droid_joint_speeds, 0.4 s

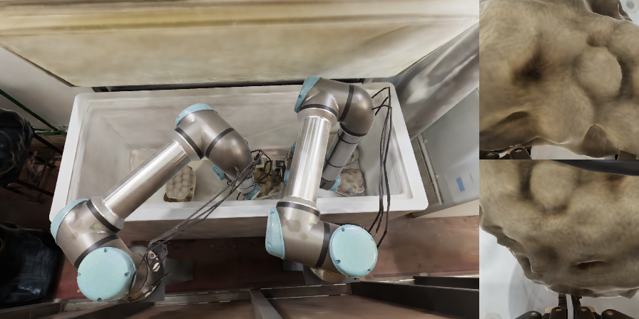R joints 72 -1 109 -188 -86 75, 392 -274 148, -13 12 -98, 99 -9 -14, 7. L joints 42 -1 85 -172 -103 -139, 409 -97 144, -20 -11 -97, -98 4 20, 68. Camera -16 -27 1529, 36 -2 -93, -9 -100 -1

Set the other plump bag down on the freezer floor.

[0.13, 0.01, -0.03, 0.00, 0.02, 0.13, 0.92, 0.07, 0.01, 0.07, -0.06, 0.00, 0.08, 0.23]
